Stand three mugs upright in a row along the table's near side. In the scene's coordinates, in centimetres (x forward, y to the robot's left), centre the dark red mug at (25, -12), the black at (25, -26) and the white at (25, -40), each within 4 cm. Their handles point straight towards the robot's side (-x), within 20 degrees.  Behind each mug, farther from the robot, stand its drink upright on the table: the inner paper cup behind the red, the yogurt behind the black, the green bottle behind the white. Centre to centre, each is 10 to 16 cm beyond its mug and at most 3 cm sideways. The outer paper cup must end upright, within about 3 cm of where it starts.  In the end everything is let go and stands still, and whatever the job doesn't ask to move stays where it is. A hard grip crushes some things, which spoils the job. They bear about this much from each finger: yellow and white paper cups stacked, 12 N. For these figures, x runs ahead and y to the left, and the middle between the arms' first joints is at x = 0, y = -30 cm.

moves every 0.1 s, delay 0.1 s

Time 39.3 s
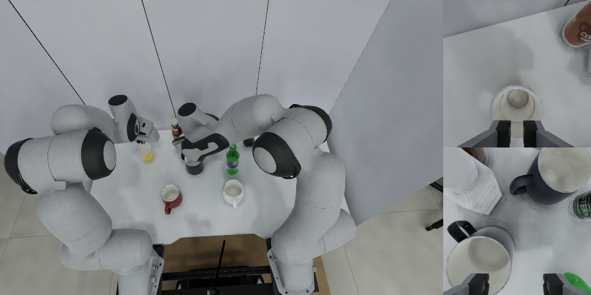C558 R472745396507600503595492530046e541626330 L402745407500600500598500479011e411621315

R503497497 L501498499
R503499496 L501498499
R503500496 L501498499
R503501496 L501498499
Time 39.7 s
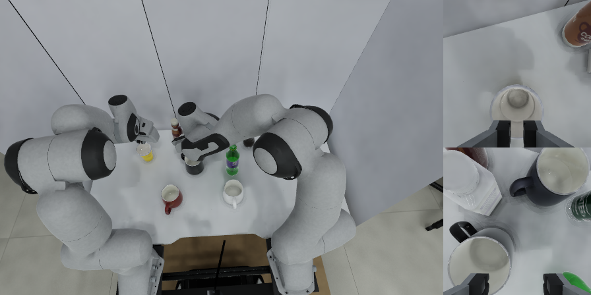C558 R472744396507600503595492531046e541626329 L402745407500600500598500479011e411621315

R502501497 L501498499
L501498499
L501498499
L501498499
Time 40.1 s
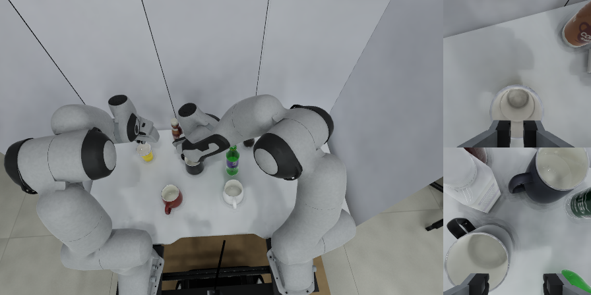C558 R473744395508600503595492531046e542625328 L402745407500600500598500479011e411620315

L501499498
L501499498
L501500498
L501501498
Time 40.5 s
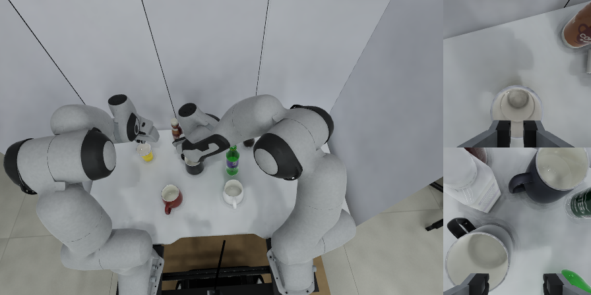C558 R473744395508600503595492531046e542625329 L402744407500600500598500479011e411620315

L501501498
R497507501 L500508500
R495513502 L500515501
R494524503 L500526502
R492533503 L500533504
R491536504 L500536506
R492537504 L500536506
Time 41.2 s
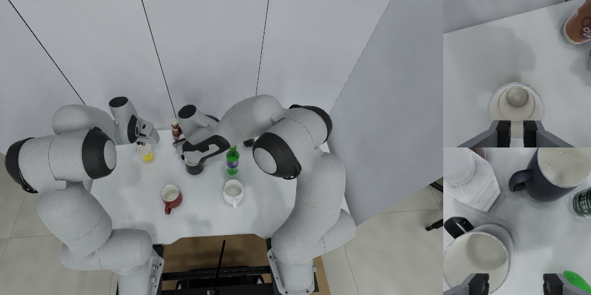C558 R473747394508600503595491531046e541626330 L402748406500600499598500479011e411621317

R494533505 L500532506
R495528506 L500527505
R495524507 L500523505
R494518507 L500517506
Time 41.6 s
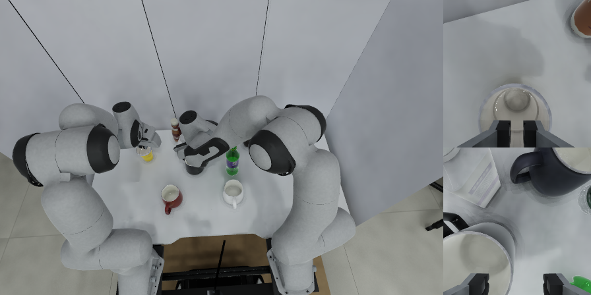C558 R473754393508600502595492531046e539629333 L402754405500600499598500479011e411623321

R495517506 L500515505
R495517505 L500515505
R496519505 L500516504
R496520504 L500516504
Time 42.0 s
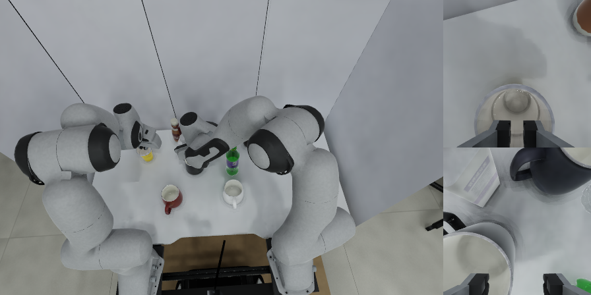C558 R473756393508600502595492531046e539630334 L402756405500600499598500479011e411624322

R496519504 L500515504
R496517504 L500513504
R496514504 L500512505
R496512505 L500511505
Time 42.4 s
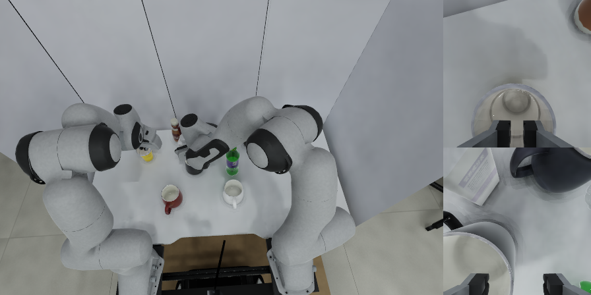C558 R473758393508600502595492531046e538631335 L402757405499600499598500479011e411625323

R496511505 L500511504
R497510505 L500508503
R497508504 L500504503
R497504504 L499500503
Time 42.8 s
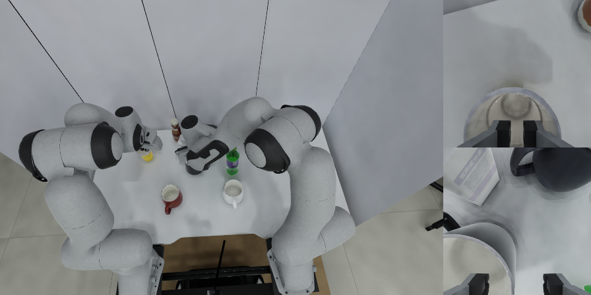C558 R473760393508600503595492531046e537632336 L403760405500600500598500479011e411626325

R497501504 L499497504
R498499503 L499497503
R499498502 L499498502
hold
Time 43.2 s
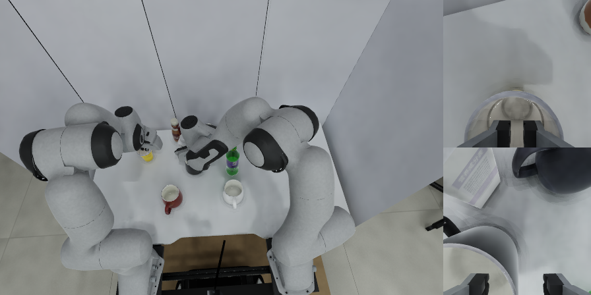C558 R472761394507600503595492531046e537633337 L402760406500600501598500480011e411626325

hold
hold
hold
hold
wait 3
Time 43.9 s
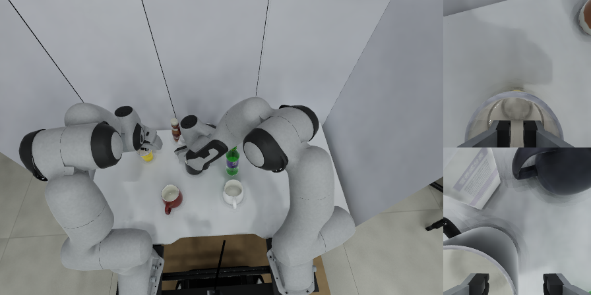C558 R472761394507600503595492531046e537633337 L402760406500600500598500479011e410626325

hold
R500499499500499500460 L500499500500500500525
R500499500500499500460 L500499500500500500525
R500499500500499500469 L500499500500500500514
